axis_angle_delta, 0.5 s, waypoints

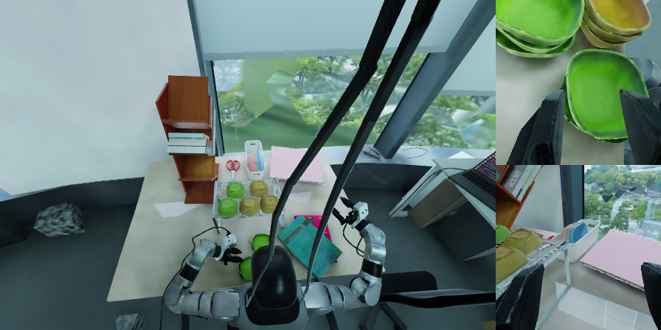R 315 -306 290, 87 50 1, 50 -87 0, 63. L 196 89 100, -4 -83 -55, -92 -19 35, 34. Camera -115 66 1021, 67 -3 -74, -6 -100 -1

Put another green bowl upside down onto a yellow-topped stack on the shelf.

right position: 0.0 0.0 0.0; gripper: 6.3
left position: 0.7 -2.3 -4.2; rotation: 0.86 0.28 0.42 9.2; gripper: 2.9
